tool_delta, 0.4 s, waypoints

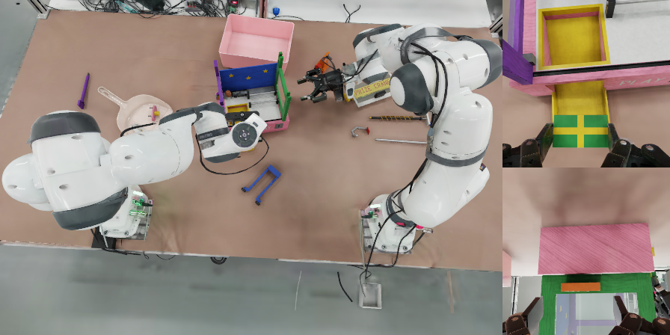R 210 965 672, -93 35 -11, 12 0 -99, 76. L -25 998 456, -3 93 37, 100 0 9, 59. Camera 1090, 1 95 32, 100 -1 0

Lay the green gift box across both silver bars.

R412494428459514465499 L535512364480501552461
